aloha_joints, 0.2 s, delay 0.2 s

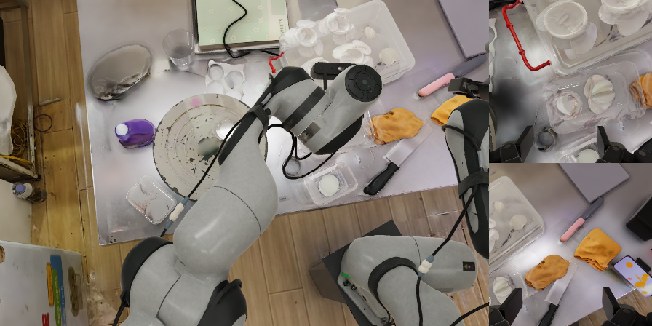R joints -31 -49 -21 -153 -18 124 4, 234 -624 351, 24 -24 -94, -71 -71 0, 89. L joints -45 40 -24 -76 24 117 -43, 376 -357 202, 14 -6 -99, -51 -86 -2, 75. Camera 143 -4 1302, 20 -11 -97, -47 -88 0
[-0.783, 0.697, -0.423, -1.318, 0.418, 2.045, -0.754, 0.84, -0.545, -0.862, -0.363, -2.676, -0.308, 2.173, 0.078, 0.99]

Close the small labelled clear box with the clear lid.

[-0.622, 0.451, -0.475, -1.709, 0.332, 2.178, -0.639, 0.84, -0.545, -0.862, -0.363, -2.676, -0.308, 2.173, 0.078, 1.00]
